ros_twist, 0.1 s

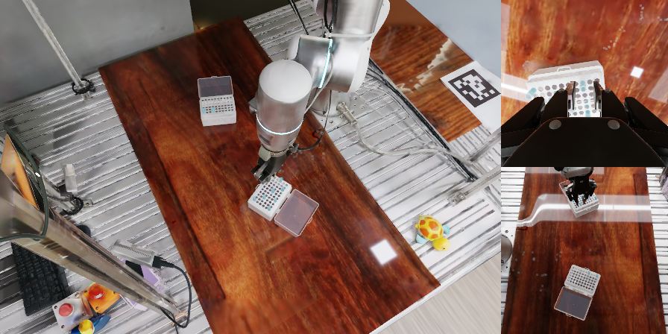R 361 198 89, -1 -1 -100, -95 -31 1, 23. Camera 633 541 1001, -23 -39 -89, -88 48 2

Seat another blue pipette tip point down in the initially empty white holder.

twist: {linear: {x: -0.001, y: -0.002, z: -0.041}, angular: {x: 0.00, y: 0.00, z: 0.00}}
gripper: {position: 0.022}
